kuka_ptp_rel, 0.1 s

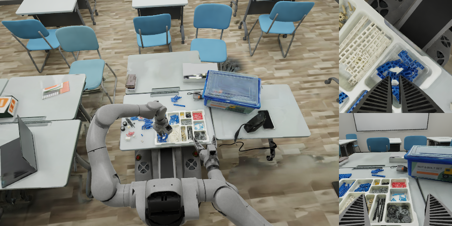R joints -167 -43 22 -164 40 -8 -35, 362 -249 158, 93 2 -37, 2 -100 -3, 119. L joints -27 16 130 -97 -31 14 -54, 465 19 33, -1 -1 -100, -65 76 0, 15. Camera -129 -33 1271, 53 -1 -85, -5 -100 -3

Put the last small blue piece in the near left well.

L: GRIP(16.0)
